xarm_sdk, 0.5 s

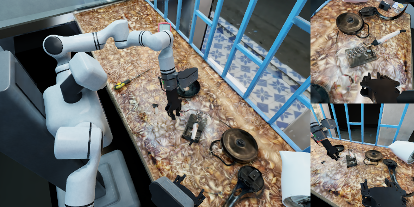R 238 -418 138, 74 30 -60, 39 -92 2, 62. L 356 -127 58, 1 -41 -91, -92 -35 15, 27. Camera 72 -502 754, 27 54 -80, 90 -44 0
right.set_servo_cartesian([238.2, -417.9, 138.4, 178.0, -53.4, 24.8])
right.set_gripper_position(850)
left.set_servo_cartesian([355.7, -127.2, 57.7, 170.9, -22.6, -65.5])
left.set_gripper_position(369)

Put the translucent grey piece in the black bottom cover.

left.set_servo_cartesian([334.8, -73.9, 54.4, 177.3, -12.0, -84.5])
left.set_gripper_position(359)
